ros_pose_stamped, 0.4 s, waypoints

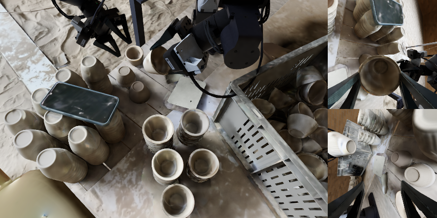R 315 167 121, -4 89 -46, 45 -39 -80, 66. L 298 334 198, 59 -50 -63, 12 -72 68, 68. Camera 513 572 574, -30 -33 -89, -75 67 0
right_pose: {position: {x: 0.3149, y: 0.1667, z: 0.1212}, orientation: {x: -0.829, y: -0.207, z: -0.103, w: 0.510}}
right_gripper: {position: 0.0656}
left_pose: {position: {x: 0.2977, y: 0.3341, z: 0.1980}, orientation: {x: 0.887, y: 0.169, z: 0.272, w: 0.332}}
left_gripper: {position: 0.0678}

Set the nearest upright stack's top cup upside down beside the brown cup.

right_pose: {position: {x: 0.3310, y: 0.1446, z: 0.1813}, orientation: {x: -0.764, y: -0.068, z: -0.074, w: 0.637}}
right_gripper: {position: 0.0650}
left_pose: {position: {x: 0.2953, y: 0.2718, z: 0.2084}, orientation: {x: 0.775, y: 0.260, z: 0.320, w: 0.479}}
left_gripper: {position: 0.0651}
